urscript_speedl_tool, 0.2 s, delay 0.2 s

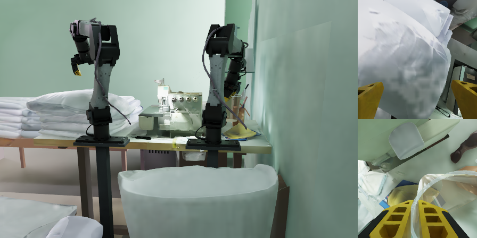R 231 207 1436, -19 96 20, 58 -5 81, 5. L -421 71 1442, -1 75 66, 93 -23 27, 94. Camera 376, 0 21 98, 100 0 0

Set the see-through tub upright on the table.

speedl(in_tool([0.007, 0.028, 0.100, 0.01, 0.02, -0.07]), a=5) # right
rq_move(255) # right
speedl(in_tool([-0.012, -0.141, -0.018, -0.02, 0.40, -0.59]), a=5) # left
rq_move(0) # left
